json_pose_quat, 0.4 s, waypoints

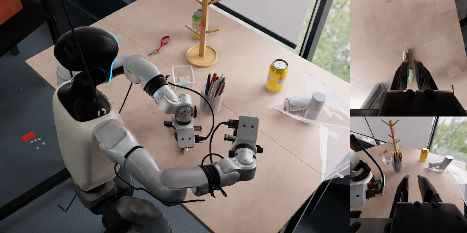R 326 -247 203, 66 69 -30, 72 -69 -1, 19. L 231 -97 55, -3 0 -100, -87 50 2, 13. Camera -222 -687 1069, 37 52 -77, 81 -58 0
{"right": {"position": [0.326, -0.247, 0.203], "rotation": [0.235, -0.743, -0.315, -0.541], "gripper": 0.019}, "left": {"position": [0.231, -0.097, 0.055], "rotation": [0.012, 0.502, -0.865, -0.006], "gripper": 0.013}}

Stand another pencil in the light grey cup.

{"right": {"position": [0.325, -0.250, 0.201], "rotation": [0.233, -0.747, -0.313, -0.538], "gripper": 0.020}, "left": {"position": [0.233, -0.093, 0.009], "rotation": [0.000, 0.506, -0.863, -0.007], "gripper": 0.012}}
